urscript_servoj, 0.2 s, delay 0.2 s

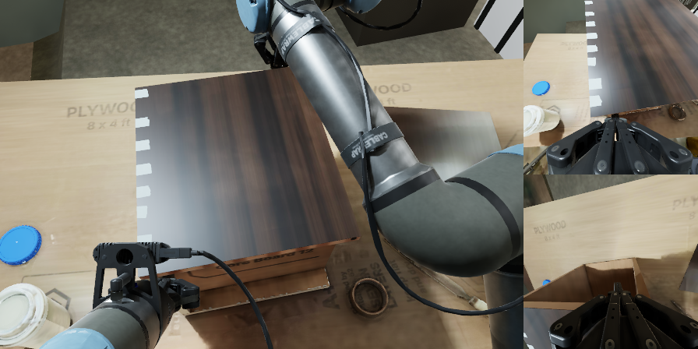R joints -66 -132 -34 -105 105 26, 723 -56 320, -9 22 -97, -5 -98 -21, 0. L joints -93 -41 -131 -68 89 -1, 284 152 320, 51 -5 -86, -6 -100 3, 1. Camera 124 16 902, 51 -4 -86, -7 -100 0
servoj([-1.1544, -2.3035, -0.5964, -1.8250, 1.8290, 0.4588]) # right
rq_move(254) # right
servoj([-1.6230, -0.7237, -2.2824, -1.1878, 1.5564, -0.0108]) # left
rq_move(253) # left

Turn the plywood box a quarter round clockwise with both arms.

servoj([-1.1665, -2.2910, -0.6124, -1.8335, 1.8476, 0.4717]) # right
rq_move(255) # right
servoj([-1.5887, -0.7154, -2.2783, -1.2034, 1.5356, 0.0452]) # left
rq_move(254) # left
